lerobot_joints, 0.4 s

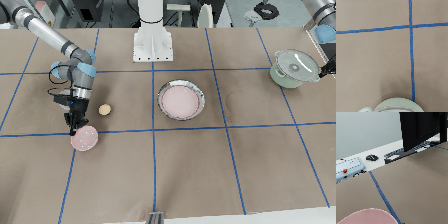R joints 30 -74 88 -61 49 98, 621 -384 86, 83 -30 -48, -42 -89 -18, 4. L joints -89 -86 -100 -82 -131 4, 446 834 234, -6 9 -99, -6 -99 -9, 87. Camera 857 24 807, -41 6 -91, 6 100 3
{"right_j1.pos": 30.4, "right_j2.pos": -73.9, "right_j3.pos": 88.4, "right_j4.pos": -60.9, "right_j5.pos": 48.5, "right_j6.pos": 98.1, "right_grip.pos": 4, "left_j1.pos": -89.1, "left_j2.pos": -85.9, "left_j3.pos": -99.5, "left_j4.pos": -82.1, "left_j5.pos": -130.8, "left_j6.pos": 4.2, "left_grip.pos": 99}

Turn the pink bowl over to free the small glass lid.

{"right_j1.pos": 35.4, "right_j2.pos": -70.1, "right_j3.pos": 93.3, "right_j4.pos": -70.7, "right_j5.pos": 63.0, "right_j6.pos": 76.3, "right_grip.pos": 0, "left_j1.pos": -89.1, "left_j2.pos": -85.9, "left_j3.pos": -99.5, "left_j4.pos": -82.1, "left_j5.pos": -130.8, "left_j6.pos": 4.2, "left_grip.pos": 99}
